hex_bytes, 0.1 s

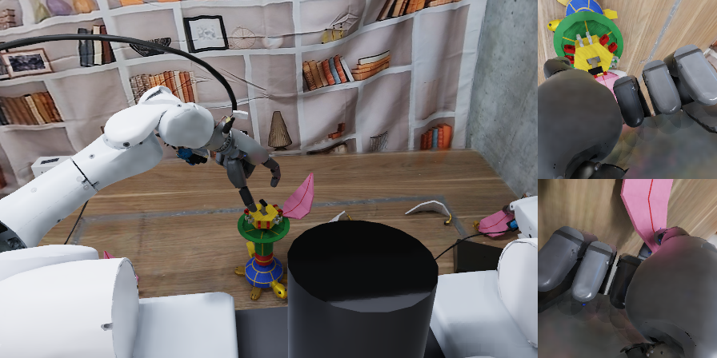R 625 743 872, -28 67 69, -94 -33 -7, 2, tips -26 -166 220, -24 -173 221, -7 -148 128, 12 -151 122, 32 -151 116. L -25 562 711, 2 100 -6, 41 5 91, 81, tips -53 125 234, -55 218 232, -12 147 136, 10 150 133, 29 151 125. Camera 813, 0 59 81, 100 0 0

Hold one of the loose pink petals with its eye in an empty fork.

7E680D7F4800800800FFF80080080080080080080080080080080080080080080080080080080080080023B800800800800800800800800800800800800800800800
